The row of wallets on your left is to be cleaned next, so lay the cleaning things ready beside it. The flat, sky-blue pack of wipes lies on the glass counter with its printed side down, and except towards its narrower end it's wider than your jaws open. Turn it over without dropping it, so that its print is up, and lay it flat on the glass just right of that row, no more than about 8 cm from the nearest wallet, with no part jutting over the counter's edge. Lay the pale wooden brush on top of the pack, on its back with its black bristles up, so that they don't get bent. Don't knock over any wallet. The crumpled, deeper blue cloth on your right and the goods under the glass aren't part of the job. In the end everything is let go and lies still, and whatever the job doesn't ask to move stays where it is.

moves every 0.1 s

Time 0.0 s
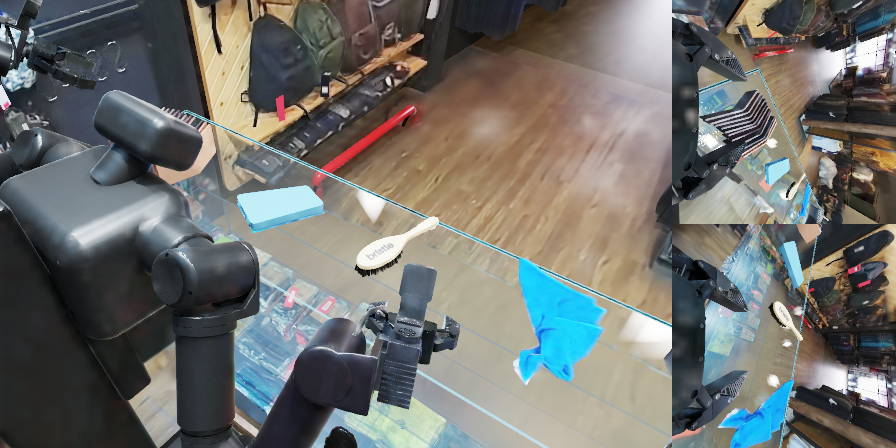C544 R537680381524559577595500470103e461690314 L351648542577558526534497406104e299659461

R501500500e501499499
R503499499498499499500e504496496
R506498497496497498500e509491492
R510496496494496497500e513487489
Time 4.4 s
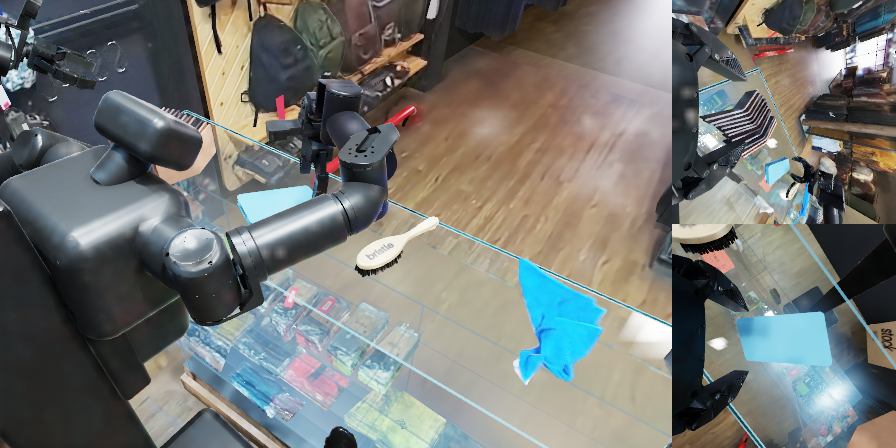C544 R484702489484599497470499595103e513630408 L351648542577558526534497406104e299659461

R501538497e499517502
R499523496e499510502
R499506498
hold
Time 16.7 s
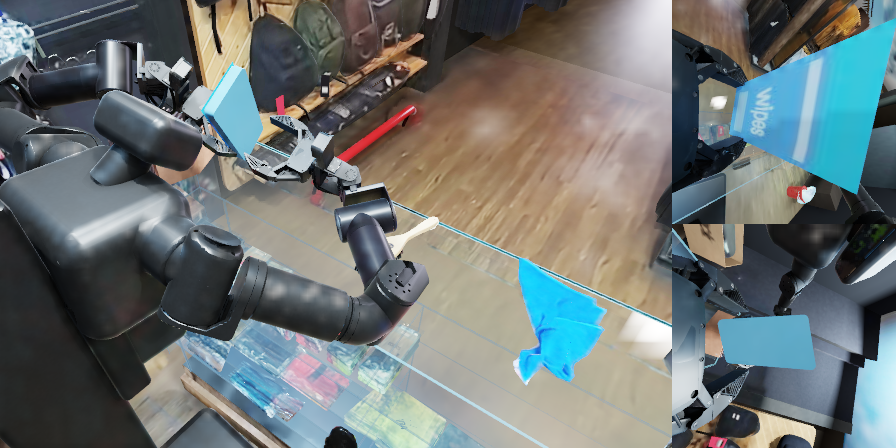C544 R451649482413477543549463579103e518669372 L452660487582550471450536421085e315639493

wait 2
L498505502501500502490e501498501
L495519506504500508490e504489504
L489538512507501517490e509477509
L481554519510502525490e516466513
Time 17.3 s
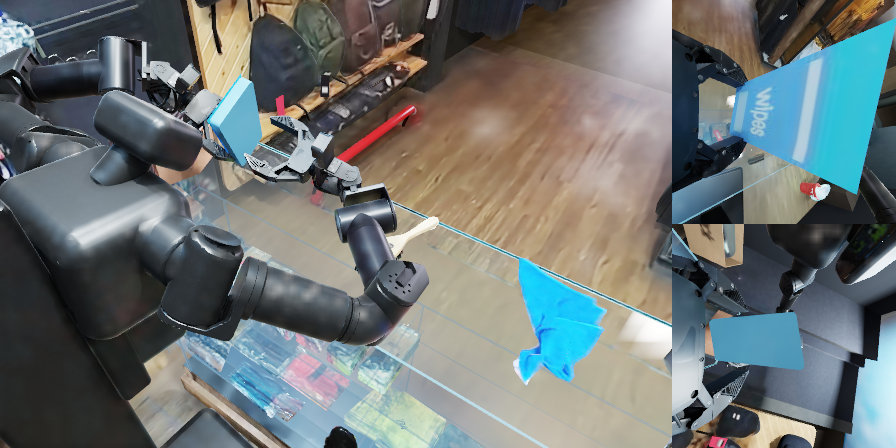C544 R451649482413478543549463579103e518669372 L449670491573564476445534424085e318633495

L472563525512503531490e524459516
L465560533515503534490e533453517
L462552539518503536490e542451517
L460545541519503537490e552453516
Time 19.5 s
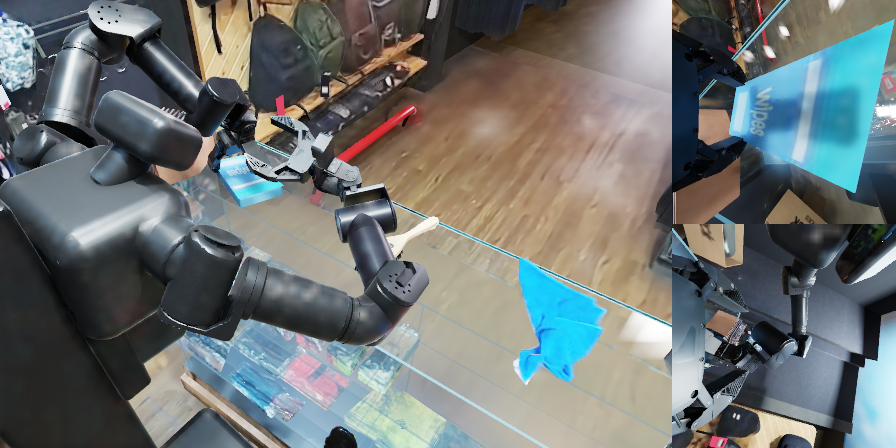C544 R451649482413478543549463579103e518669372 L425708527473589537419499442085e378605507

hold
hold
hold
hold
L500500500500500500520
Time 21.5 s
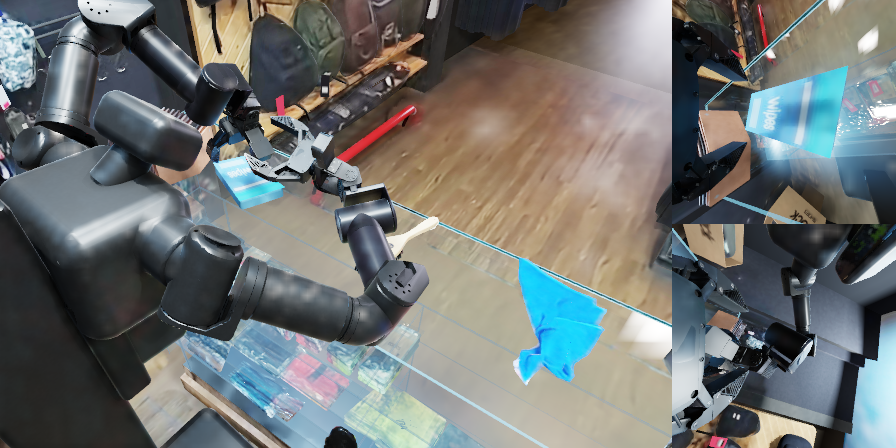C544 R451650481412479542547461579103e519667372 L430696522473589537419500442104e379598503

R523534477508494473500e513474496
R545554466510491458500e518459491
R549545472506494464500e515463491
R527519488502498483500e507481495
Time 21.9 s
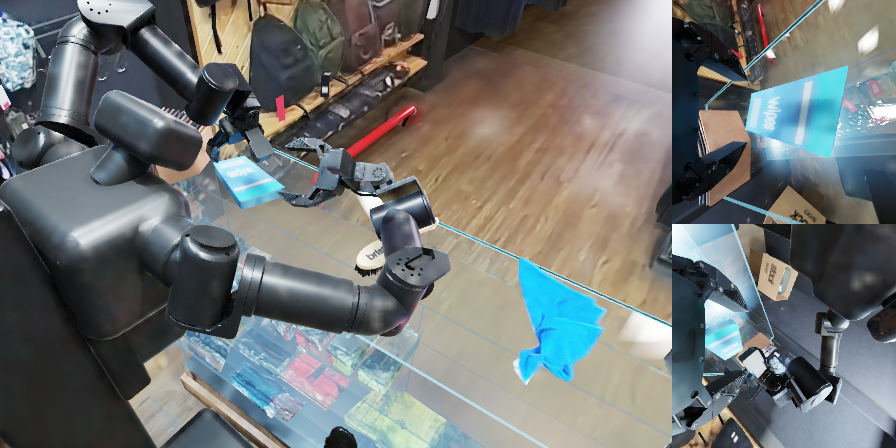C544 R465667470407516533517439577103e523657369 L430696522473589537419500442104e379598503

R506503497501500496500
hold
hold
hold
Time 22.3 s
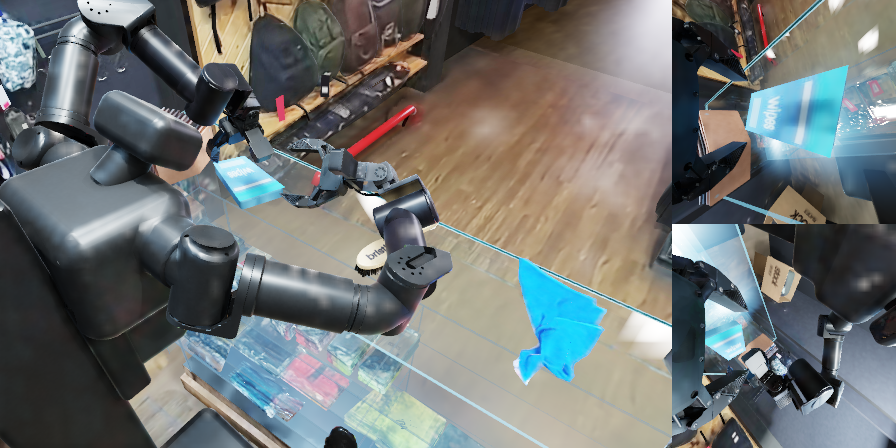C544 R466667469407518533516438577103e524655369 L430696522473589537419500442104e379598503

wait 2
R501504500500499497500e500498502
R506515499501498489500e502492505
R515526499502496479500e504483509
R528536498501494470500e505475512
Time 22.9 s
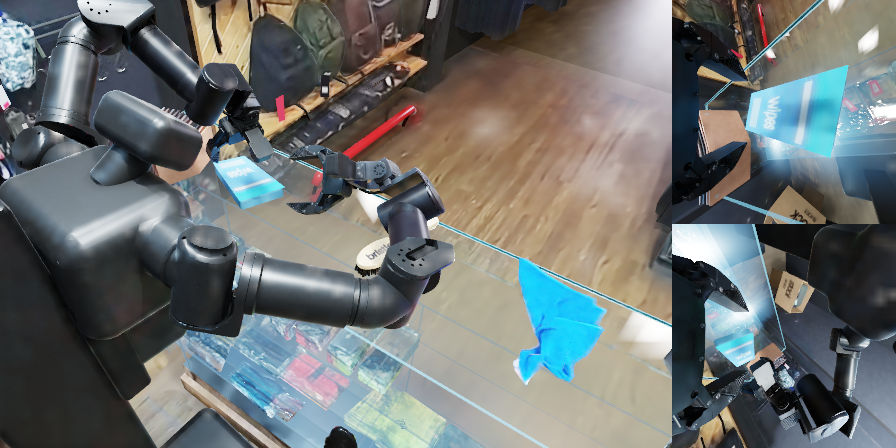C544 R470677468412537529498436577103e525651371 L430696522473589537419500442104e379598503

R545541497500494462500e505468513
R565540495500494457500e504462512
R585532491498494454500e503458511
R601521487495496453500e501456509
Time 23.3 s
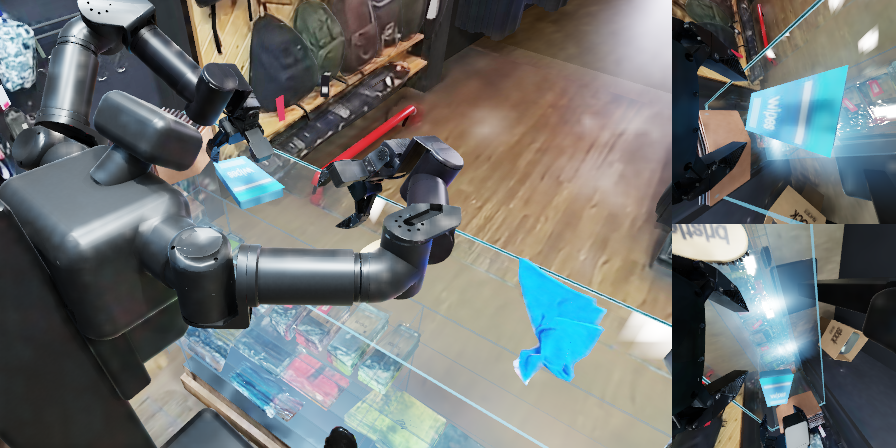C544 R498694464448583520455454576103e526637375 L430696522473589537419500442104e379598503

R609504483494498455500e499456506
R608489480493499459500e497460504
R597478478493501465500e496466502
R574475481494502473500e496473500
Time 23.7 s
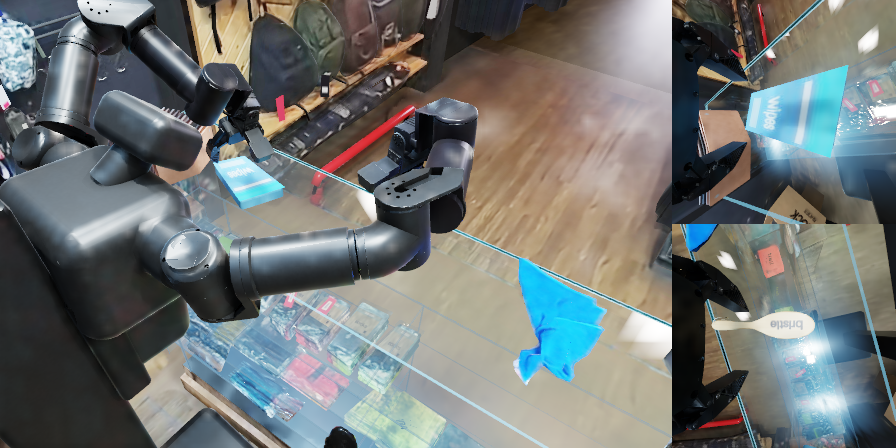C544 R539692455499600509439492579103e525623376 L430696522473589537419500442104e379598503

R545480487496502484500e497483500
R517490496499501494500e498492501
R504497500
hold
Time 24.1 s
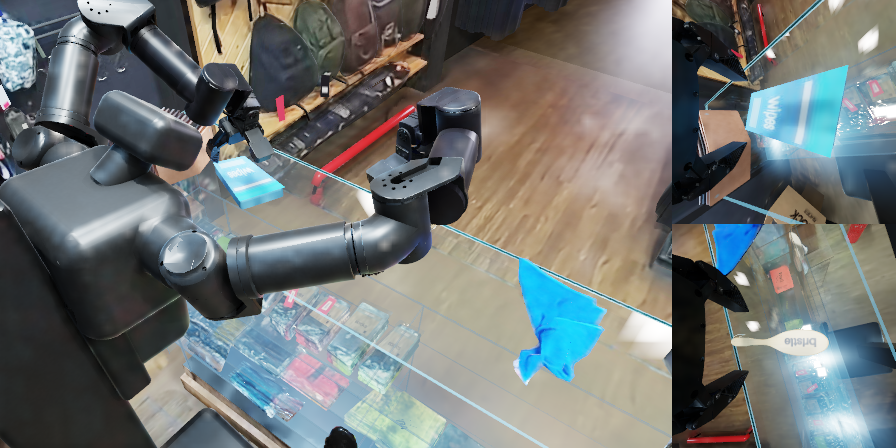C544 R547688453509599507439500579103e525620376 L430696522473589537419500442104e379598503

hold
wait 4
R502517503e500506504
R504549507e501519510
R503560505e502524511
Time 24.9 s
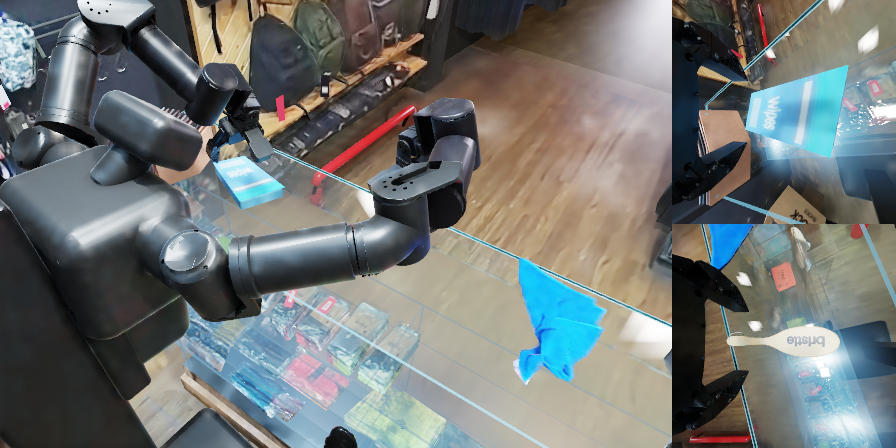C544 R549699455510599508439500579103e525623378 L430696522473589537419500442104e379598503

R498537500e501515506
R498510500
hold
hold
hold
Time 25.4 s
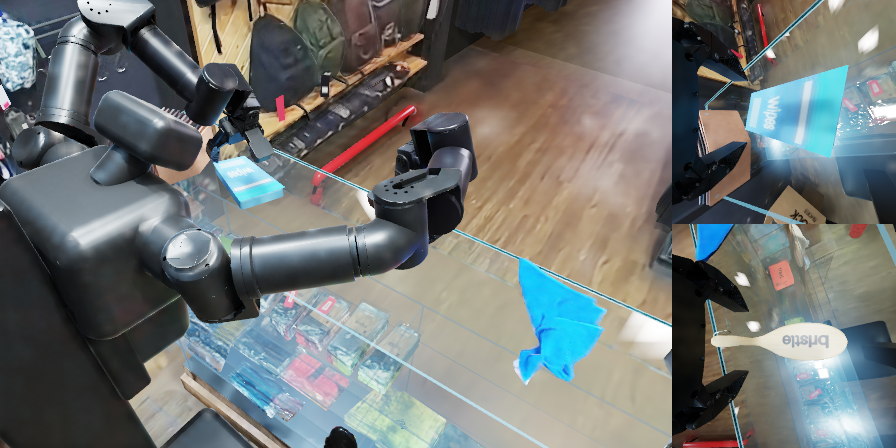C544 R548705455509599507439500579103e525626379 L430696522473589537419500442104e379598503

R500500500500500500460
R500500500500500500460
R500500500500500500460
R500500500500500500460
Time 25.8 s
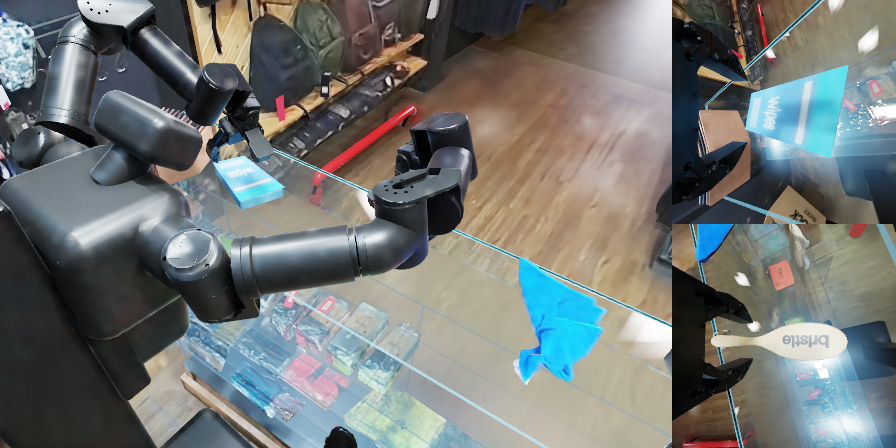C544 R548705455509599507439500579063e525626379 L430696522473589537419500442104e379598503

R500500500500500500460
R500500500500500500460
R500500500500500500460
R500500500500500500468
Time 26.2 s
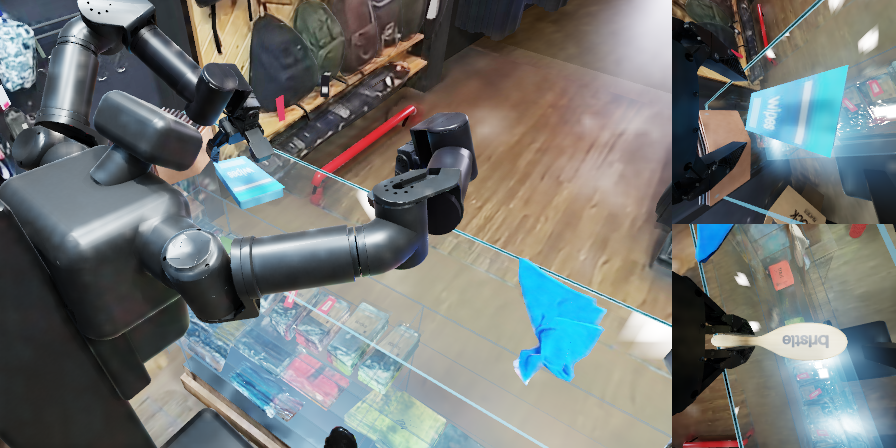C544 R548705455509599507439500579021e525626379 L430696522473589537419500442104e379598503

R500500500500500500480
R500500500500500500479
R500500500500500500479
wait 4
R500489500e499494501
R500469500e497482500
R501462501e496478500
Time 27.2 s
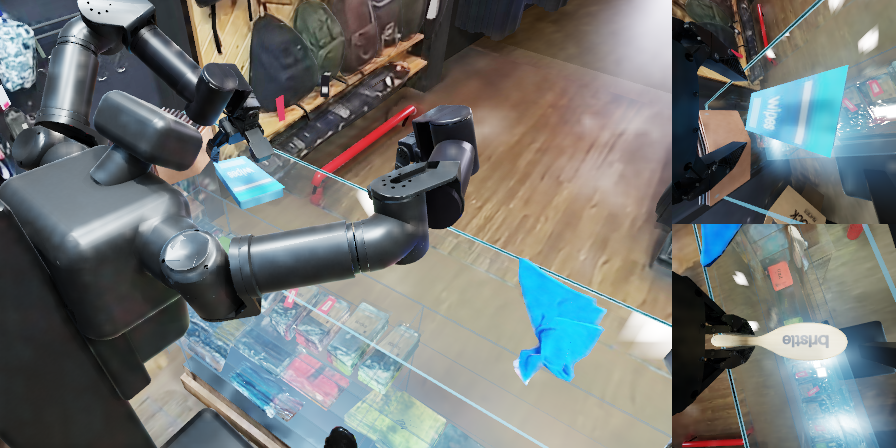C544 R547698455508599507439499579021e525623379 L430696522473589537419500442104e379598503

R503476501e498486500
R502493499
hold
hold
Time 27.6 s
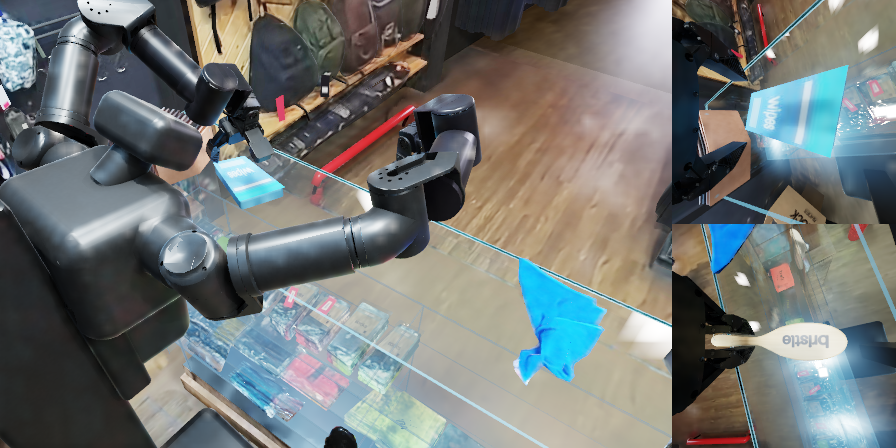C544 R548694455509599507439500579021e524620379 L430696522473589537419500442104e379598503

hold
R499500502501500500490e500500499
R494501508504499501490e501502498
R487502515507498503490e502504495
R480503523511497505490e502506493
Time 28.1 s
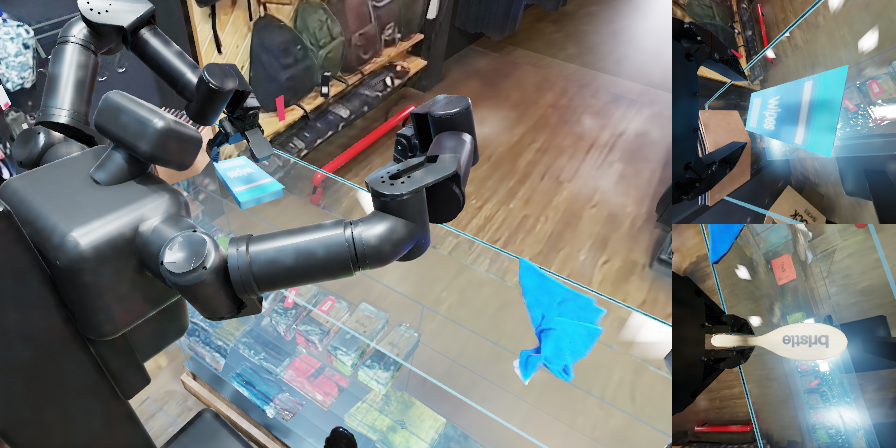C544 R544695460506599515438492578021e525621377 L430696522473589537419500442104e379598503

R475502530514496506490e503508491
R469497534517495506490e503509488
R465490539521494507490e504510485
R461481541523493507490e504510483
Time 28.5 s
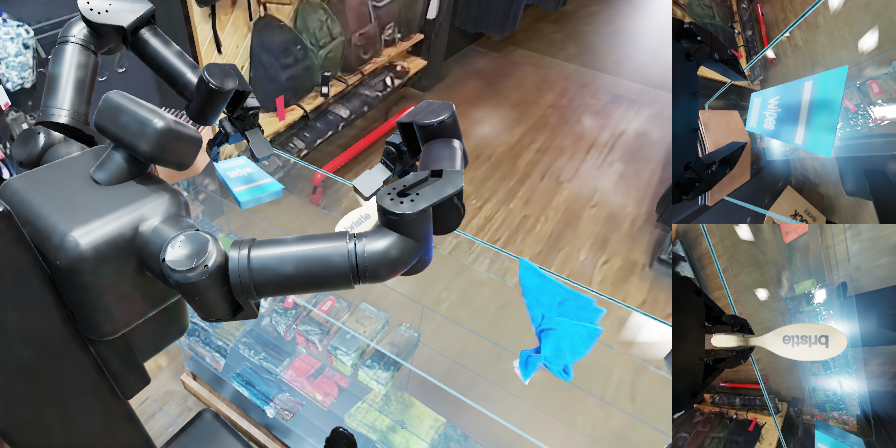C544 R532692475496591541434467567021e526624372 L430696522473589537419500442104e379598503

R460472541525493507490e503511482
R457463539527491506490e503511481
R457454534529490506490e502510479
R455445528530489505490e501509479
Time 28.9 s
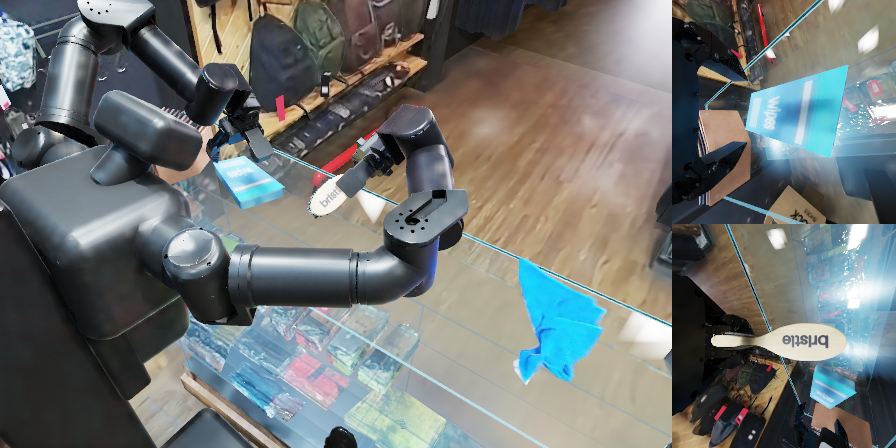C544 R515675490481567572431439539021e527628365 L430696522473589537419500442104e379598503

R456440520529488503490e501509480
R454436512528487502490e500508481
R455435504527488502490e499507481
R458439496526488501490e499506482
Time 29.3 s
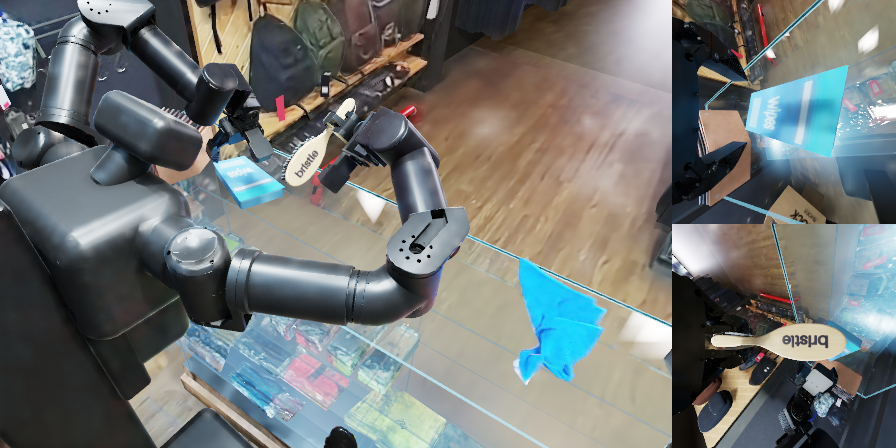C544 R496649495465533587430429499021e527631357 L430696522473589537419500442104e379598503

R461445490523488499490e499505484
R465453486519489499490e498504486
R470461486516491499490e499503489
R479473488511493499490e499502491
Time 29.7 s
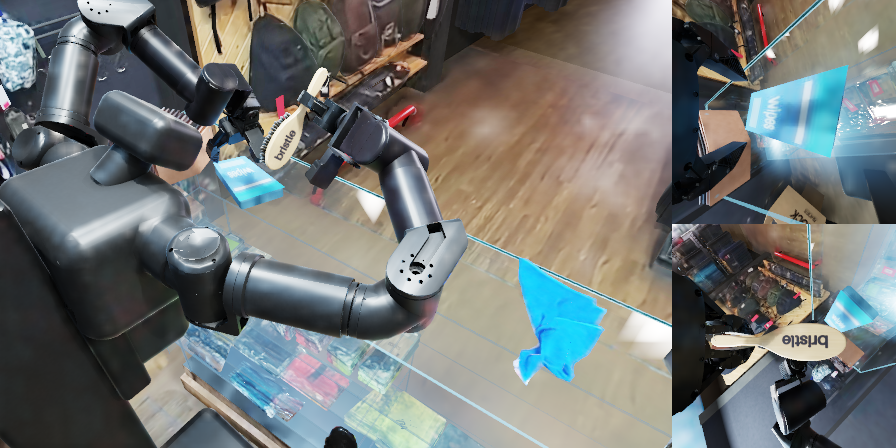C544 R483631490452511587431434470021e526632352 L430696522473589537419500442104e379598503

R487485492507496499490e499501495
R496493497503499499490e500501497
hold
hold
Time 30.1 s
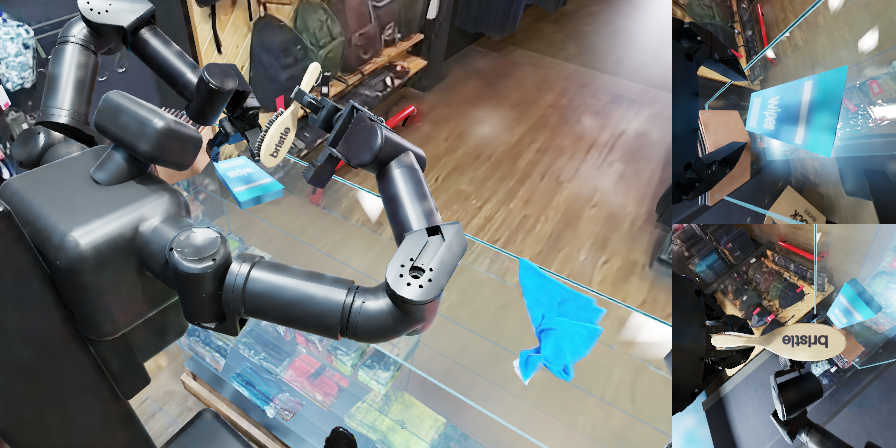C544 R480628488450508586431436466021e526632351 L430696522473589537419500442104e379598503

hold
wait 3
L500501497498499500500e500501501
L500505490493495500500e499504503
L503509479486491499500e499510505
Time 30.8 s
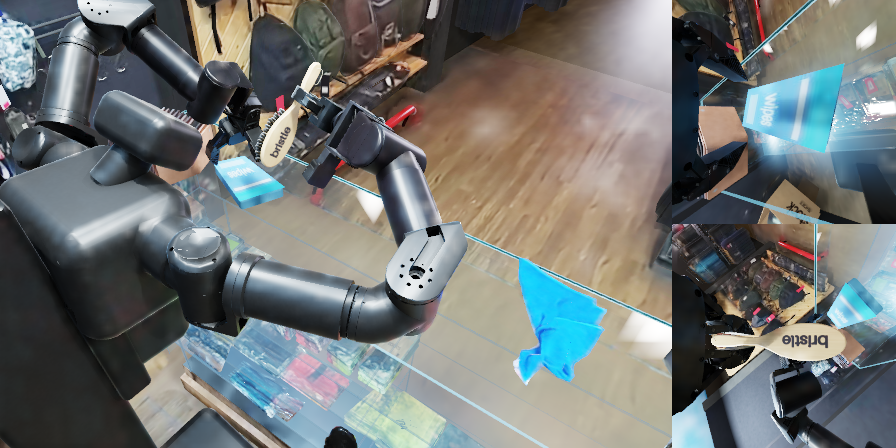C544 R481628488450508586431436466021e526632351 L429697519471591529421495438104e379600504

L507510467478487499500e499515508
L513507456471484498500e498519509
L521500449466482495500e497522510
L530489444462481493500e495524511
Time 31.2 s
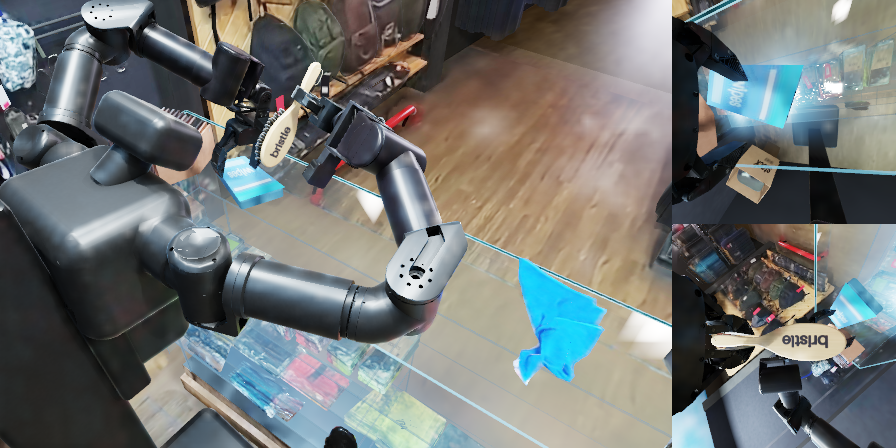C544 R481628488450508586431436466021e526632351 L435698499472594481436467431104e378606507

L539474445458481490500e495526511
L546457451456482487500e494527510
L549442465457483485500e493526509
L547432482459484482500e493525507
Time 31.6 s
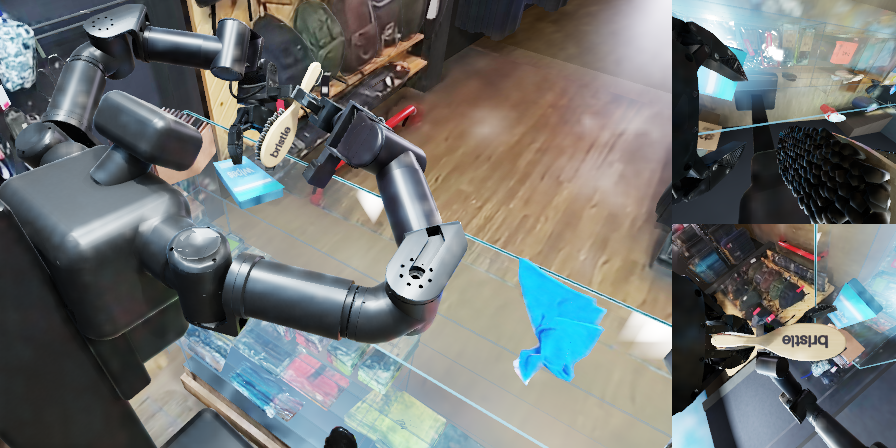C544 R481628488450508586431436466021e526632351 L453677479499566425442439447104e376616511

L541428498462485481500e491523506
L532431512467486482500e492520505
L524440519474489483500e493517504
L515454521481491487500e495513503
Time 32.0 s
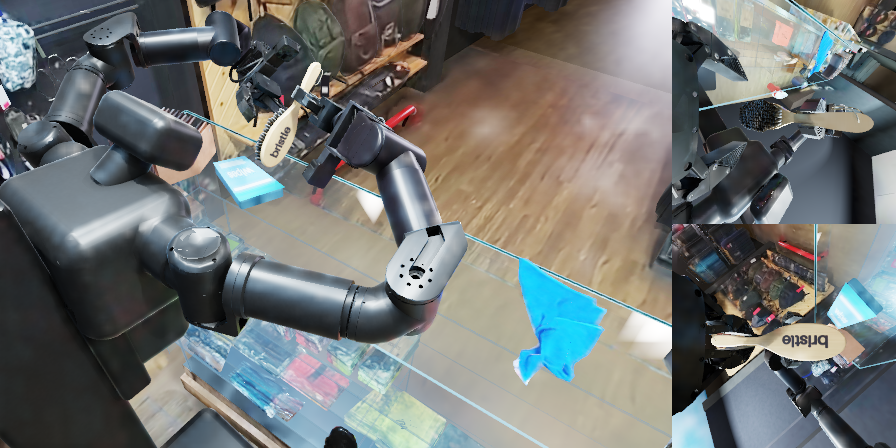C544 R481628488450508586431436466021e526632351 L465650482525525407433435464104e373623512

L507473515489494492500e496508502
L502490508496498497500e498504501
L500498503
hold
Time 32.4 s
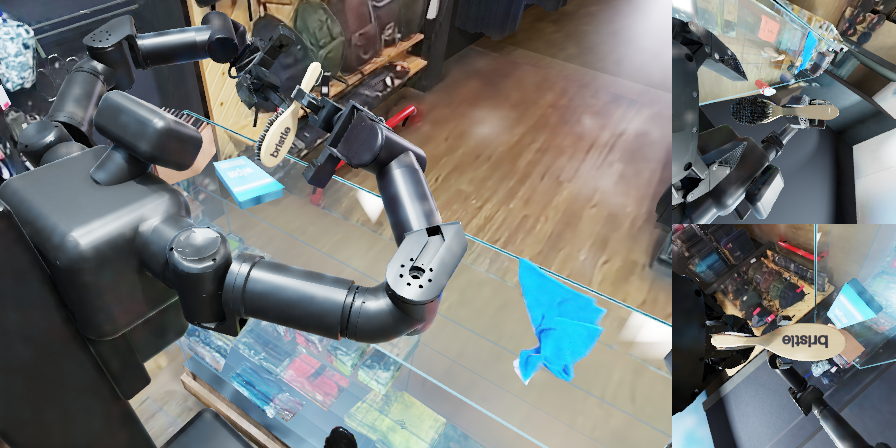C544 R481628488450508586431436466021e526632351 L466646485529518406431436467104e372624513

hold
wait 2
L504502493e500502500
L511505475e500504501
L514507459e501505501
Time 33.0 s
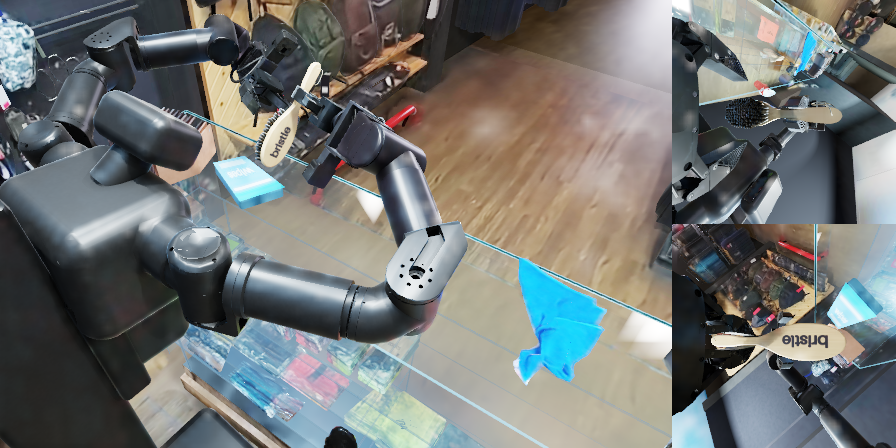C544 R481628488450508586431436466021e526632351 L469647479530518406432436466104e373625513

L509506462e500505501
L502503481e499503500
L500501495
hold
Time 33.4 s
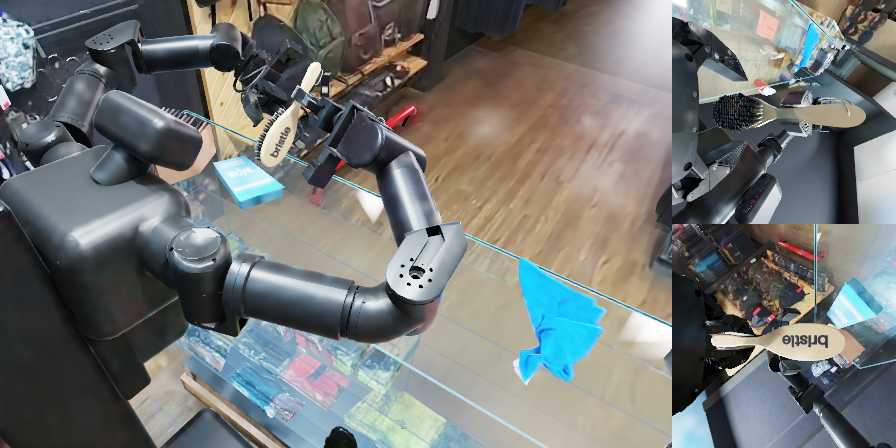C544 R481628488450508586431436466021e526632351 L471648472529518406431436467104e373626513

hold
hold
L500499500500500500460
L500499500500500500460
L500499500500500500460
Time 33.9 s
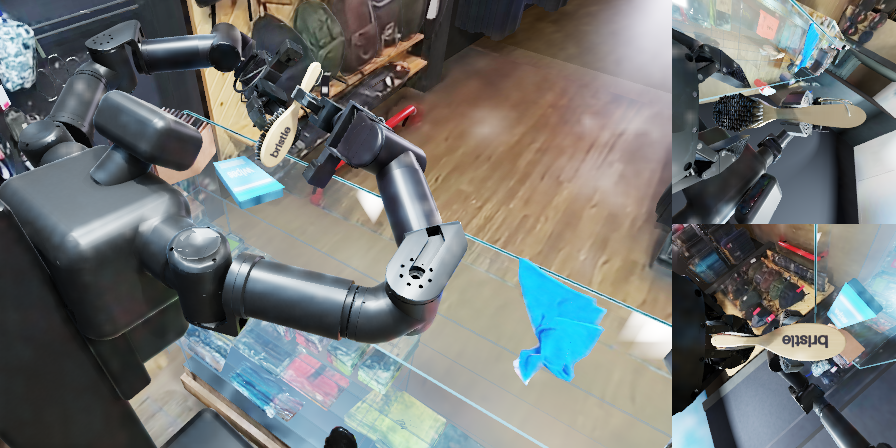C544 R481628488450508586431436466021e526632351 L471648472529518406431435467078e373626513

L500499500500500500460
L500499500500500500460
L500500500500500499460
L500500500500500500460
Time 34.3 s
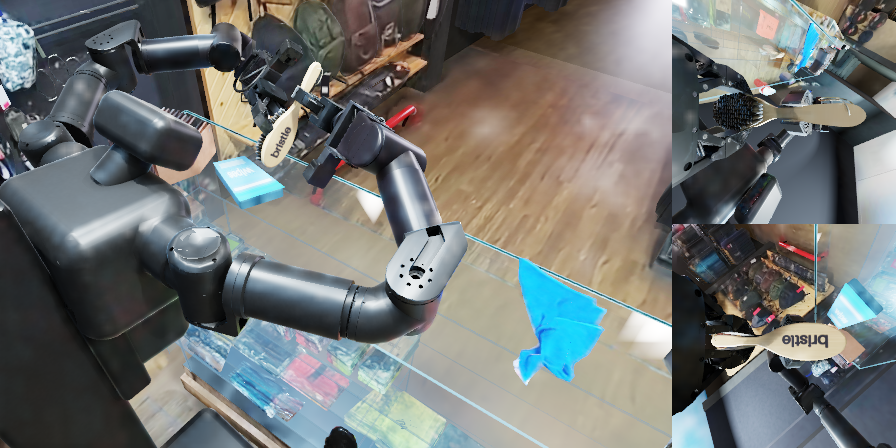C544 R481628488450508586431436466021e526632351 L471648472529518406431436467061e373626513

R499500500500500500540 L500500500500500500460
R499500500500500500540
R500501500500500500540
R500501500500500500540
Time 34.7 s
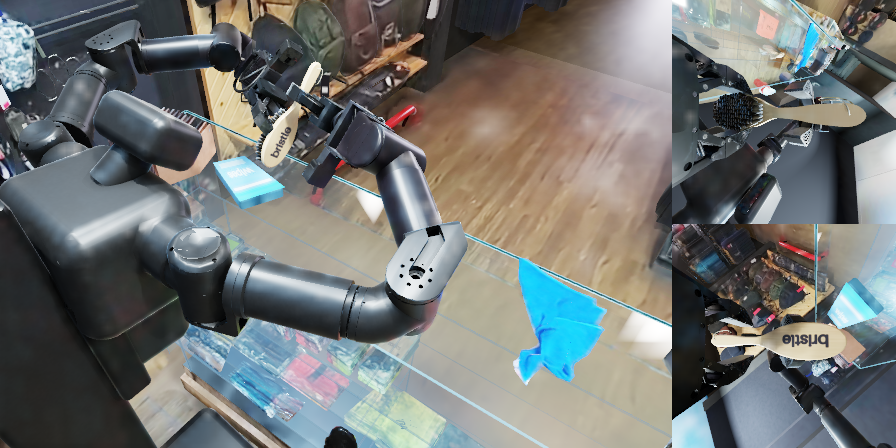C544 R481628488450508586431436466061e526632351 L471648472529518406431436467061e373626513

R500501500500500500540
R500501500500500500537
R500501499500500500524
R500501499500500500511
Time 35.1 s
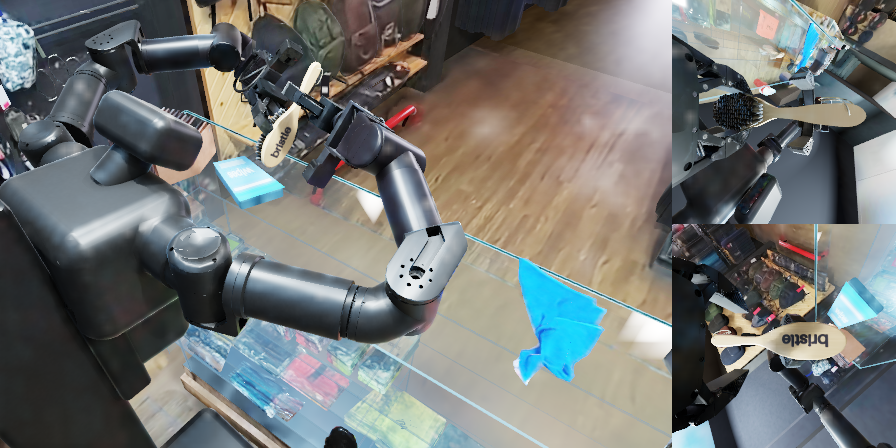C544 R480628488450508586431436466102e526633351 L471648472529518406431436467061e373626513

hold
hold
hold
L498506495503501501490e501497500
L494524484513506505490e506487498
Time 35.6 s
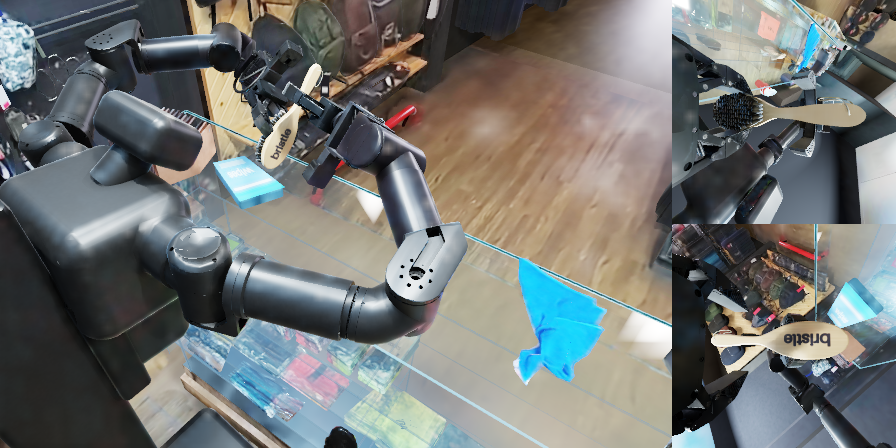C544 R481628488450508586431436466103e526633351 L470651471527523406432436465061e374624512

L486548475527512511490e515473494
L476565477539516515490e521460489
L464573496549518516490e521449483
L453570528556519516490e519441476
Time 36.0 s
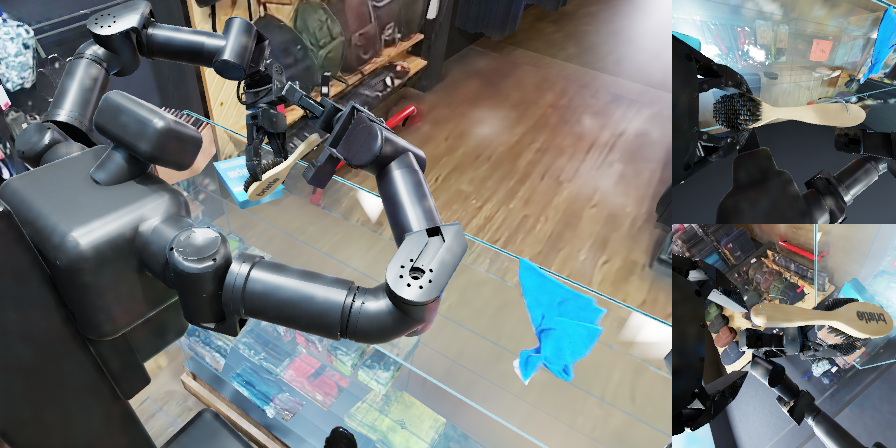C544 R481628488450508586431436466103e526633351 L459679468499575433434449444061e381610508

L448554560559519515490e515437469
L449528584559518513490e510439463
L453502593555516511490e505444461
L460481587546513509490e501453462
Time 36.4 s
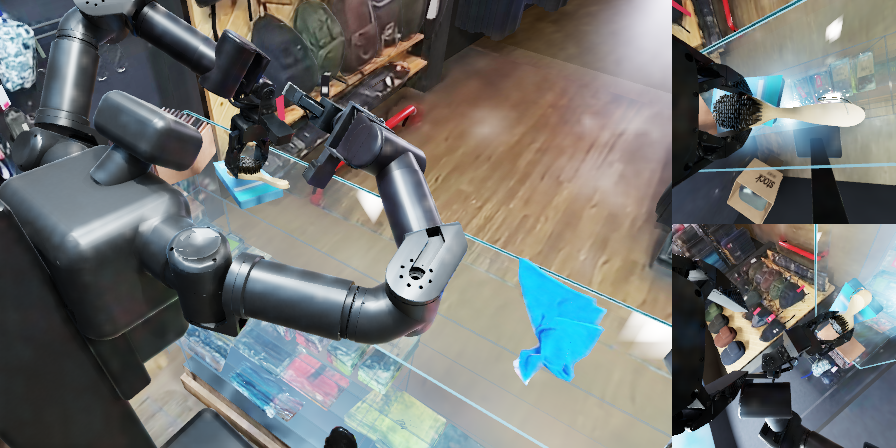C544 R481628488450508586431436466103e526633351 L440689501476597509425487435061e385589495

L469473569535509507490e498464468
L481478542522505504490e498478479
L491489517509502502490e499491490
L497497505
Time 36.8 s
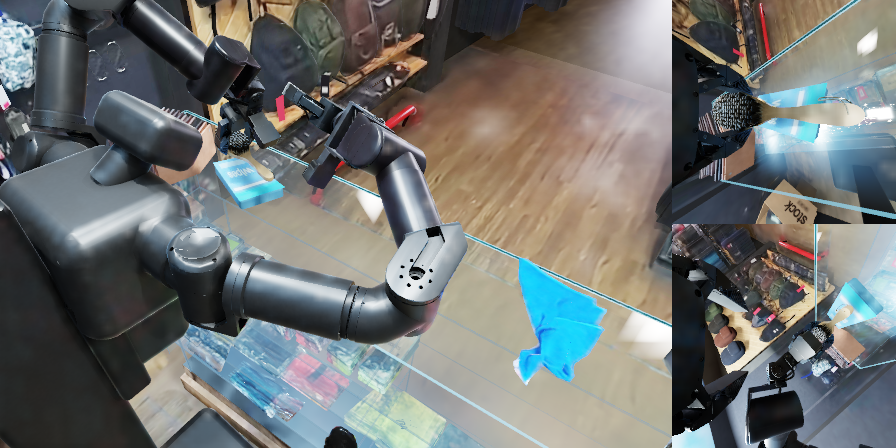C544 R481628488450508586431436466103e526633351 L434683515473590535421500439061e384580488

L499499502
L499500501
hold
L500511502e506506504
L501536502e516520514
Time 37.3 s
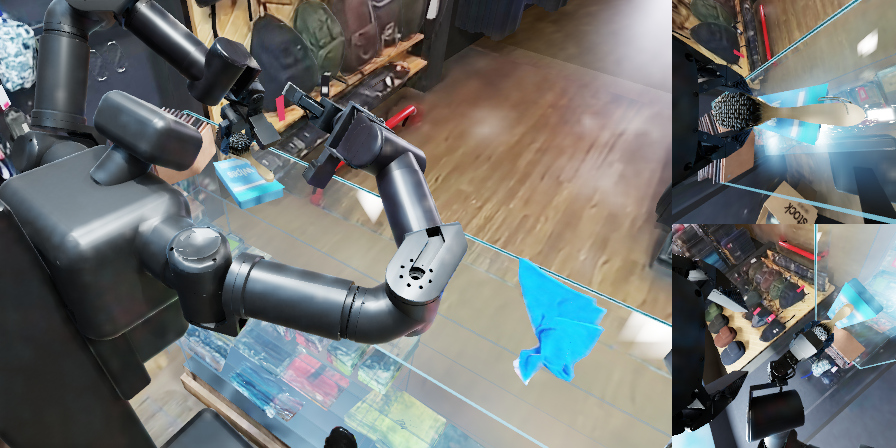C544 R481628488450508586431436466103e526633351 L434686516474590536421501439061e386582489

L499557499e525533521
L495553495e522531518
L496528495e511517509
L499508498
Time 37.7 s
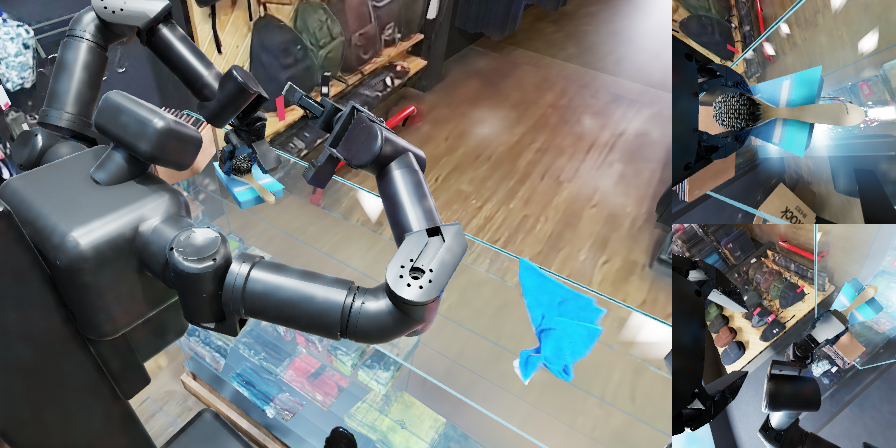C544 R481628488450508586431436466103e526633351 L433701516473590535421500439061e392590494

hold
hold
hold
L500500500500500500540
L500500500500500500540
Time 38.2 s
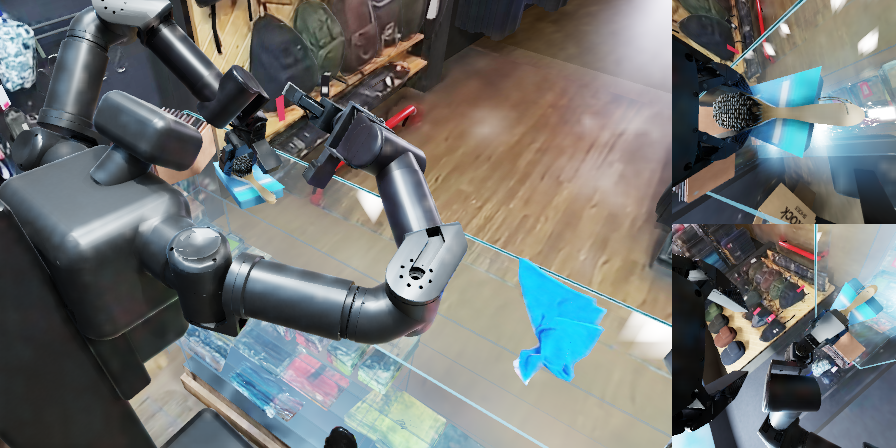C544 R481628488450508586431436466103e526633351 L434701516473590535421500439071e392591494

L500500500500500500540
L500500500500500500524
L500500500500500500509
hold
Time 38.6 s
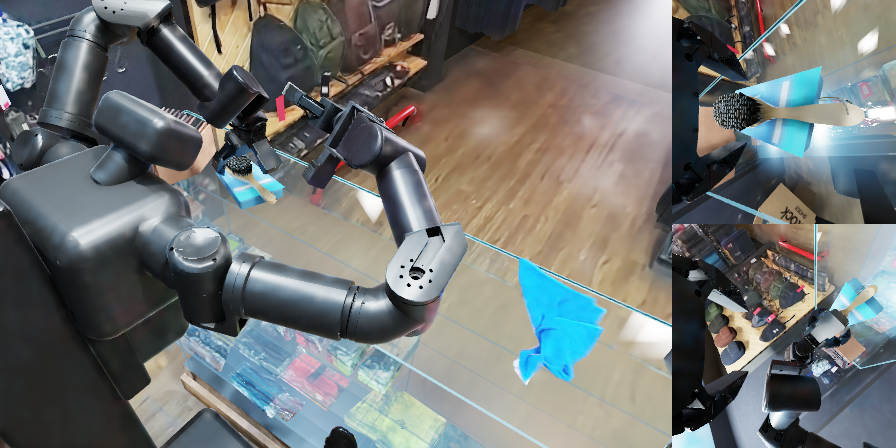C544 R481628488450508586431436466103e526633351 L434701516473590535421500439104e392590494

hold
hold
L506483495e499490492
L515453483e497474478
L520444480e495469473
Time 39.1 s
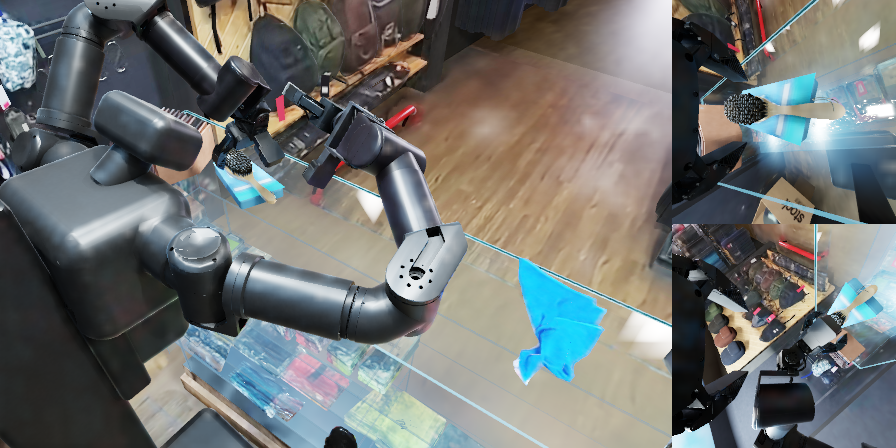C544 R481628488450508586431436466103e526633351 L436691511471590534421498438104e392586490

L514466490502501498500e496481483
L504490498
hold
hold
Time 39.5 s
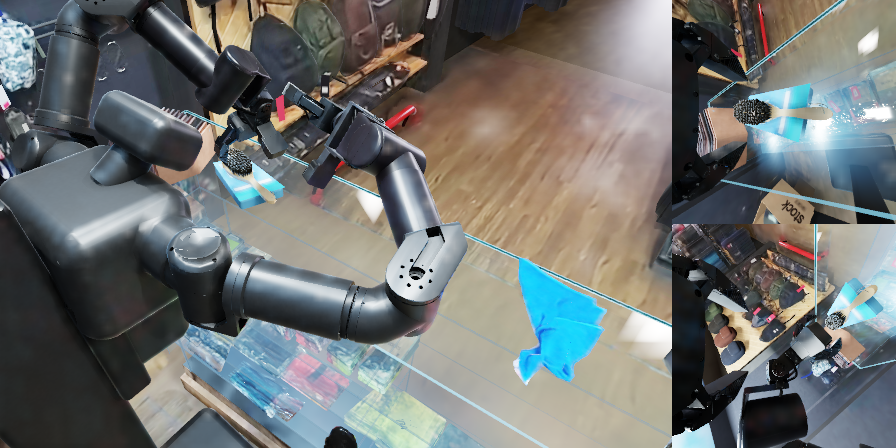C544 R481628488450508586431436466103e526633351 L438686509473590535421500439104e391582487

hold
hold
hold
hold
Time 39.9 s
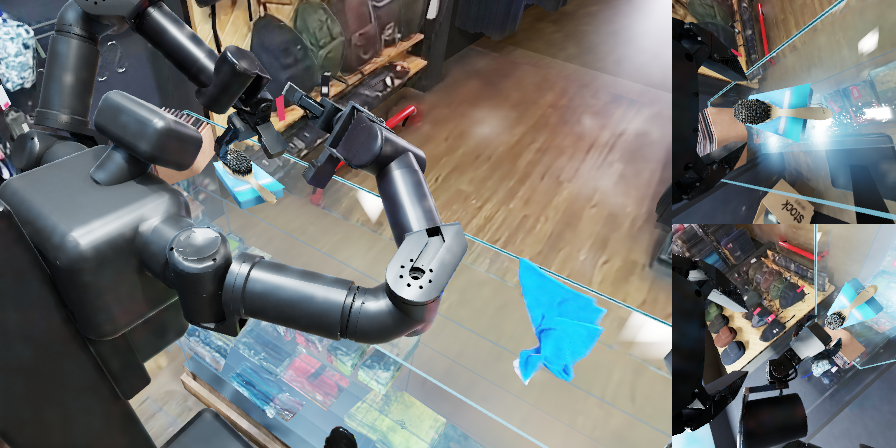C544 R481628488450508586431436466103e526633351 L438686509473590535421500439104e391582487

hold
hold
hold
hold
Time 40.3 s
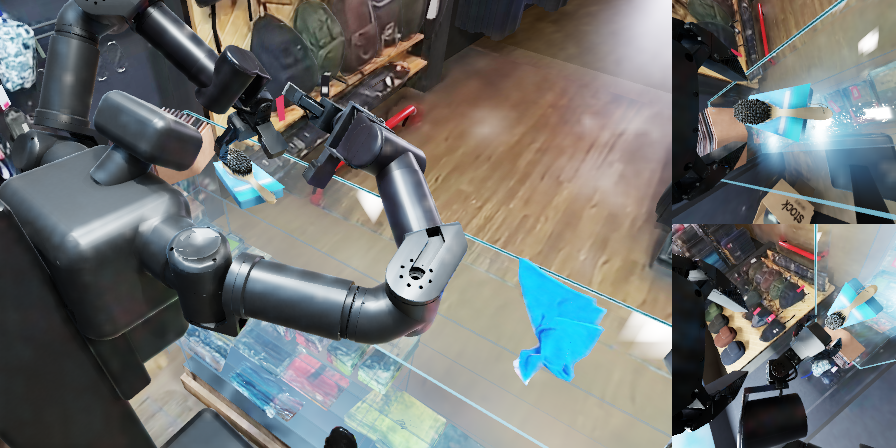C544 R481628488450508586431436466103e526633351 L438686509473590535421500439104e391582487

hold
hold
hold
hold
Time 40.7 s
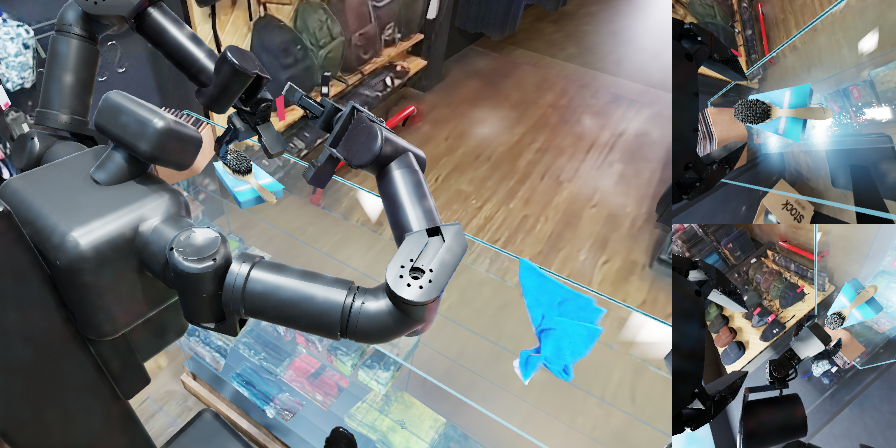C544 R481628488450508586431436466103e526633351 L438686509473590535421500439104e391582487

done
